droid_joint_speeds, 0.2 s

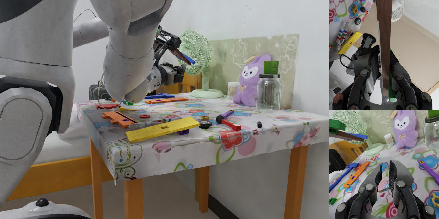R joints -52 -45 -5 -101 -14 24 -57, 384 -62 163, 89 45 10, 45 -82 -35, 11. L joints 80 -66 -89 -114 -21 56 -53, 401 113 260, 36 -83 -44, 57 -18 80, 11. Camera -22 -813 207, 41 89 -20, 91 -42 0

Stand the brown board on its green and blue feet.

[-0.04, -0.29, 0.02, 0.26, 0.31, -0.14, -0.31, 0.91, 0.08, 0.36, 0.39, -0.02, -1.79, 0.02, 1.67, 1.00]
